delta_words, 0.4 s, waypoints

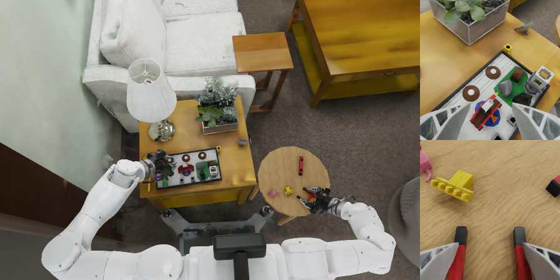R 477 1422 313, -53 71 47, 67 1 75, 65. L -177 1203 423, 49 74 46, 77 -12 -63, 40. Camera 1433, -1 92 40, 100 1 0

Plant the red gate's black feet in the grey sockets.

R left 1 up 62 tipaway 0 close 11 L right 0 close 1
